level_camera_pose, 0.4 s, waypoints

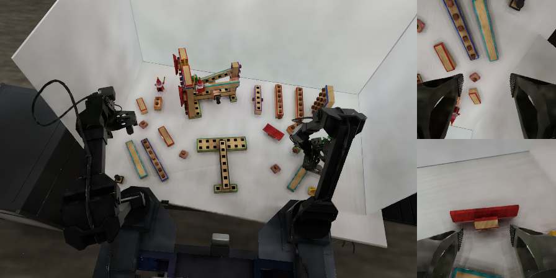R 491 960 419, 65 67 -35, -47 -1 -88, 60. L -299 738 445, -4 99 16, -97 0 -23, 55. Camera 996, 1 87 50, 100 -1 0
R623740355565567465453499412060 L425685361496599516403500477055

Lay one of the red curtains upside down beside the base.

R626743352565567463453497412061 L425686361496599514403499477055
